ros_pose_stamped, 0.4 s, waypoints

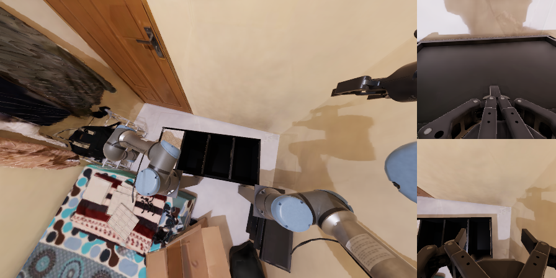R 374 -362 1275, 49 1 -87, -1 -100 -1, 88. L 300 790 266, 9 -41 -91, 99 1 10, 1. Camera 71 -20 1598, 31 15 -94, 18 -98 -10
right_pose: {position: {x: 0.3743, y: -0.3623, z: 1.2753}, orientation: {x: -0.968, y: 0.004, z: -0.251, w: 0.004}}
right_gripper: {position: 0.0876}
left_pose: {position: {x: 0.3002, y: 0.7899, z: 0.2658}, orientation: {x: 0.695, y: 0.685, z: -0.115, w: 0.185}}
left_gripper: {position: 0.0007}

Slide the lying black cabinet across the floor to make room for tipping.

left_pose: {position: {x: 0.3217, y: 0.7826, z: 0.2657}, orientation: {x: 0.696, y: 0.685, z: -0.114, w: 0.185}}
left_gripper: {position: 0.0004}
